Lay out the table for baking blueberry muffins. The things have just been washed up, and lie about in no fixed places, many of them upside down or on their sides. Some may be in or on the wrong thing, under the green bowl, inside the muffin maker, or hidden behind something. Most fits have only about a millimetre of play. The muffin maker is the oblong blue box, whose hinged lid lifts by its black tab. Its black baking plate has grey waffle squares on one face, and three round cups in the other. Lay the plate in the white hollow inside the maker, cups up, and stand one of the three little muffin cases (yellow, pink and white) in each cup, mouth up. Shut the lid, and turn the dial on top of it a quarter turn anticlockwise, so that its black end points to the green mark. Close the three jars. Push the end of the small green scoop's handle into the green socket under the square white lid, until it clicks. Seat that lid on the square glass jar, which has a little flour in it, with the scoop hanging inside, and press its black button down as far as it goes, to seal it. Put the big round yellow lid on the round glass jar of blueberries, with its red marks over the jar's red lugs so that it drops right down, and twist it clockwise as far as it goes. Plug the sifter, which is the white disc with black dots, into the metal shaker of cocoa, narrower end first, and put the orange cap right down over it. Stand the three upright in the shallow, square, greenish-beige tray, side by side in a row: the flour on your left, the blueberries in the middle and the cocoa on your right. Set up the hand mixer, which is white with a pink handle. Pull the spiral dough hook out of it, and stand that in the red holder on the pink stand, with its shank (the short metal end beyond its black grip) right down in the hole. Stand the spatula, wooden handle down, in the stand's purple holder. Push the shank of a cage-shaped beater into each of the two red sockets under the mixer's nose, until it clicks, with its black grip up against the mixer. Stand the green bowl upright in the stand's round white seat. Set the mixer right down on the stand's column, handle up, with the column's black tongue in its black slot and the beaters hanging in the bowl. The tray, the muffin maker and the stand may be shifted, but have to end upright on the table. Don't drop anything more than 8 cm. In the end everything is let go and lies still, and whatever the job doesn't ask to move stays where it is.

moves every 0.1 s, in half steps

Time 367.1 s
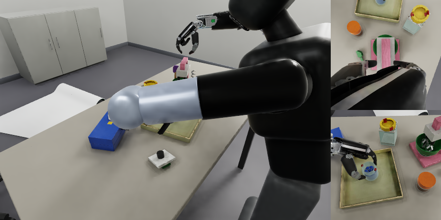C534 R524572487486588456404498528033e606535480 L509608417548586517467500594052e485552338

L500508500
L500506500
L500506500
L498506501
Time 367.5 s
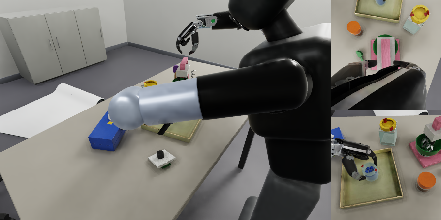C534 R524572487486588456404498528033e606535480 L509609417548586517467500595052e485552338

L500506500
L500500500
hold
L500498500
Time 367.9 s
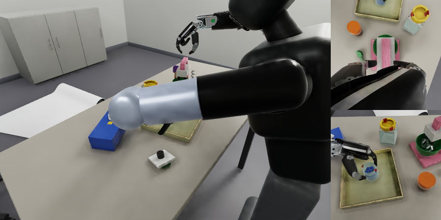C534 R524572487486588456404498528033e606535480 L509609417548586517467499595052e485553339

hold
L500498500500500500522
L500500500500500500522
L500500500500500500516
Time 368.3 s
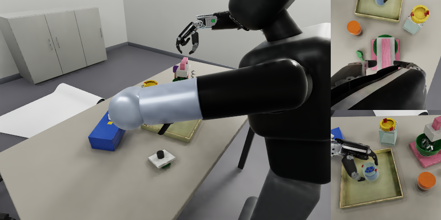C534 R524572487486588456404498528033e606535480 L509609417548586517467500594062e485552338

L500498500500500500506
hold
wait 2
L496494498
L492486496
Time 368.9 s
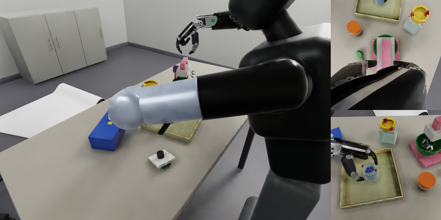C534 R524572487486588456404498528033e606535480 L508608416548586517467500594064e485551338

L484470494
L478458494
L475444506500506510500
L474434519500512520500
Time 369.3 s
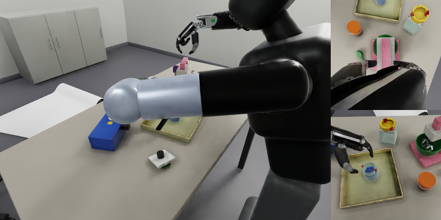C534 R524572487486588456404498528033e606535480 L504599417545588515470499595064e484546338

L471428548498522536525
L466430569496528550525
L463452593497532554513
L459476604495532555500
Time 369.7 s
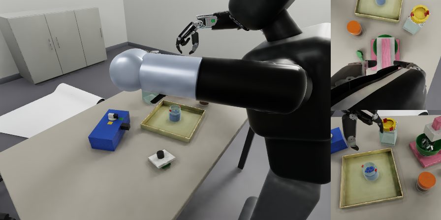C534 R524572487486588456404498528033e606535480 L497588429518598507489495599086e486537350

L458492609495530555500
L456496610497530554500
L463508588496524542500
L469516567498516531500
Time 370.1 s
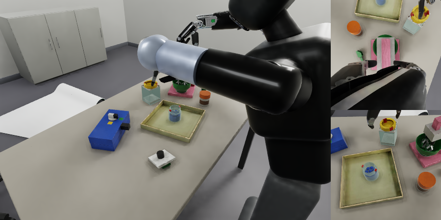C534 R524572487486588456404498528033e606535480 L487588452480598504513499599086e497537374

L480520534498508518500
L491518511499502506500
L494512502
L497506500
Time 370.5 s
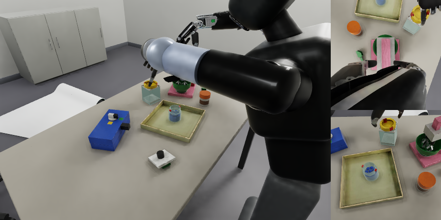C534 R524572487486588456404498528033e606535480 L485591455475597504515500599086e501539379

hold
hold
L498506501
L497512500
L496520501
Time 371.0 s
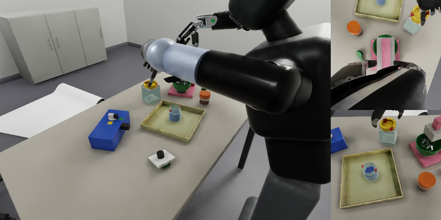C534 R524572487486588456404498528033e606535480 L485592455475597504515500599086e501540379

L493526500
L496522501
L497516500
L498508501500498500460
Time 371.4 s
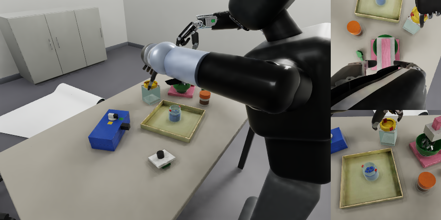C534 R524572487486588456404498528033e606535480 L484595456475597504515500599077e502542380

L499504498500498500460
L499502498500500500460
L499502498500500500460
L500502500500500500460
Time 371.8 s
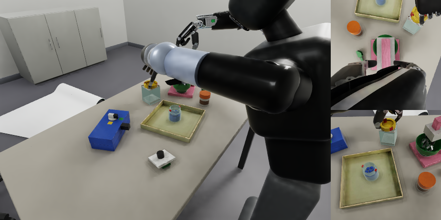C534 R524572487486588456404498528033e606535480 L484596456475597504515500599060e502543380

L500502500500500500460
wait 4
L500492500
L500484500
L504464495506498495490
L509450491513498491490
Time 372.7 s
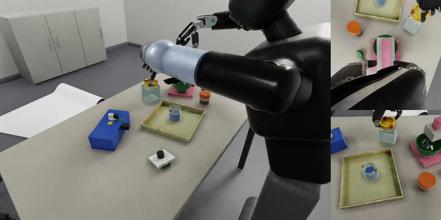C534 R524572487486588456404498528033e606535480 L485592455477597507514497599060e499540376

R496492491495498504540 L518448477531494478490
R493482480491498504540 L530450466548490463490
R480480445474492509531e492494499 L532454455555490456490
R470482413461488514517e484502499 L535456453559488455490
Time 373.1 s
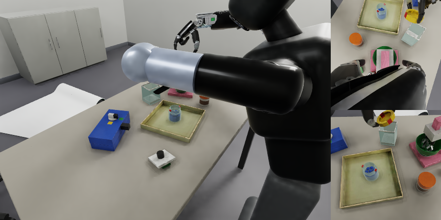C534 R521568479483580443403497525078e605535480 L491581448501591541501459591060e489538358

R465494390448488517509 L535458450558488454490
R464500381440488519500 L537458452558488454490
R470504383431492517500 L537460452559488452490e491560408
R477504389424500518500 L537460452559488452490e502568417
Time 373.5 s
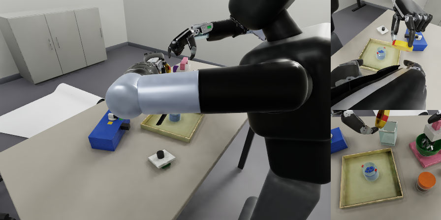C534 R514567455477542412403493522082e601542481 L498572438523559577474427564060e485548339

R483506408421508517500 L534464451556488455490
R487504423422510514500 L533464454553488457490
R491504450423516509500 L525474467538492468490
R495504469421520507500e507580493 L518484480525496480490
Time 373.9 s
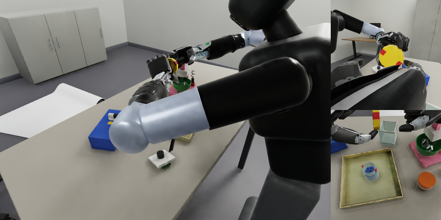C534 R512567442467491406406498533082e600553481 L504566431527526593451421536060e487557329

R497512490429524504500e512580489 L509490491513498491490
R500520500434524501500 L503496498
R495522494457516502500 L500496500
R490522483476508500500
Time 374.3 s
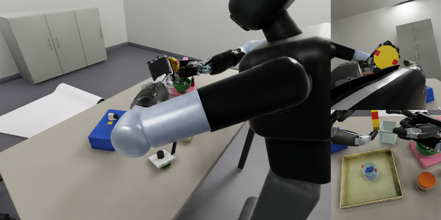C534 R511571440454450427412514546082e601568478 L505565430527520594447421532060e487559328

R488508484490502500500
R491498487
R493496493
R496500495
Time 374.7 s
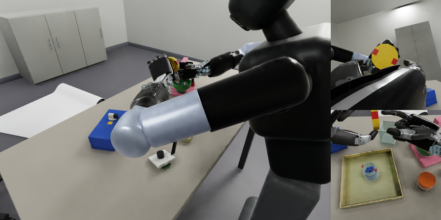C534 R509571438454448428412515546082e599569478 L505565430527519594447421532060e487559328

hold
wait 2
R498498497
R496496495
R493492487
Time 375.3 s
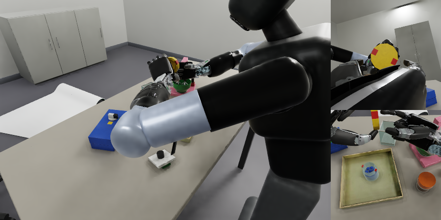C534 R508570437453448428413516546082e598570477 L505565430527519594447421531060e487559328

R490488483
R489486481498500501500
R490486483
R492488486
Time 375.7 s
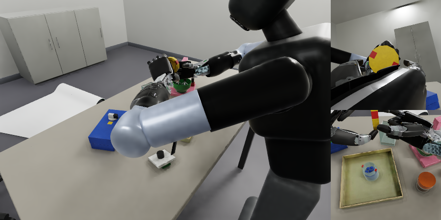C534 R506568434453448429413516546082e596570477 L505565430527519594447421531060e487559328

R495492489
R498496494498500501460
R500496497498500501460
R502498499500500500460
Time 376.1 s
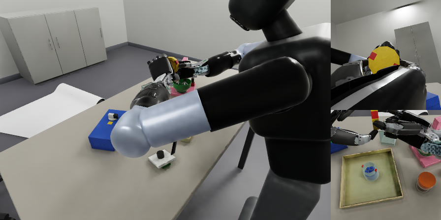C534 R506567433453448429413516546060e595570477 L505565430527519594447421531060e487559328

R500498500500500500460
R500498500500500500460
R500498500500500500460
hold
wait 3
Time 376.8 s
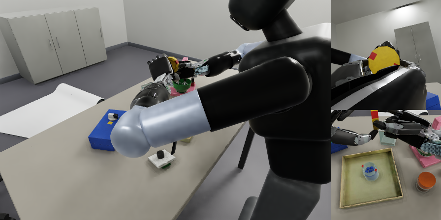C534 R506567433453448429413516546060e595570477 L505565430527519594447421531060e487559328

L500500500500500500524
L500500500500500500524
L500500500500500500516
L500500500500500500505
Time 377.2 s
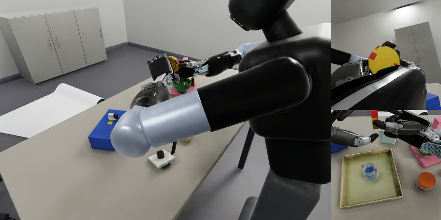C534 R506567433453447429413516546060e595570477 L505565430527519594447421531075e487559327

hold
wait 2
L499500491
L496498484
L491494467
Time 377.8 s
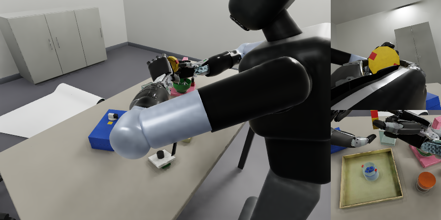C534 R506567433453448429413516546060e595570477 L504564427528519594447421532075e487558325

L487490455
L487492455504504516500
L491494460509508530500
L498498470513512549488
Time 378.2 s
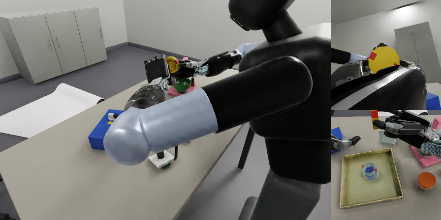C534 R506567433453448429413516546060e595570477 L503563419529519594463412529074e487553318

L504500478519516565488
L503498483523518572494
L501500484523518572500e500494493
L503498483523518572500e501500492
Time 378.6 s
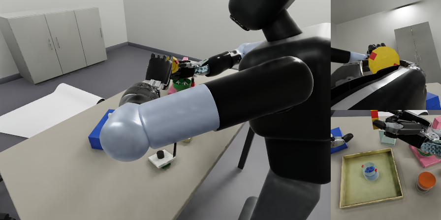C534 R506567433453448429413516546060e595570477 L504563415531520593519403514067e487549316

L503500483521518571500
L502500482523518572500
L503498483523518572500
R501500492508492504490 L503498483523518572500e501492492
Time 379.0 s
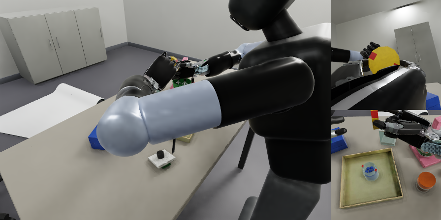C534 R506567433454448428412515545060e595569477 L505563411533522592569428493067e487545315

R503500483519484509490 L504498485523518572500e503496490
R504498465537470518490 L506500484521518571500
R505498449554458523490 L506496484523520572500
R504504448560452526490 L506510484519518565500
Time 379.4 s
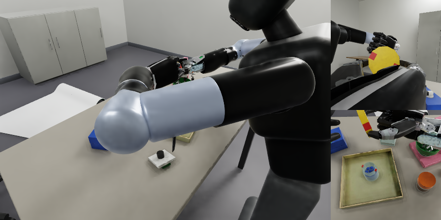C534 R507568425481470407403491523060e589565476 L506563408533524591593476473067e487542313

R505510452561450527490 L505524487516514557500
R501526467561448527490 L504562492511510536500
R500538480564448528490 L502594496506504515500
R498550487564450528490 L500620497
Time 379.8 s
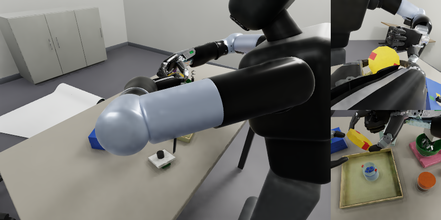C534 R508575419520516403407471476060e577558472 L506578407533525591594501466067e487545314

R497554490561450527490e445480468 L499628498
R499556491561450527490 L499626498
R499554491563450526490 L499620498
R499552491563450526490 L499588498
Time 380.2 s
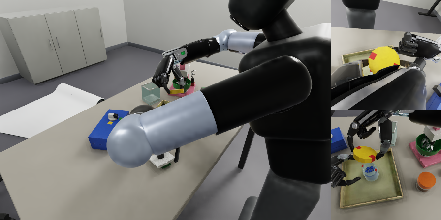C534 R508587418544562435431477431060e567553465 L506602407533525591594500466067e488556319

R500554490561448527490 L499558498e499514523
R500554490552456521490 L500528500e494494519
R500552490543466518490e469474468 L498506501
R501538494524480512490e479478478
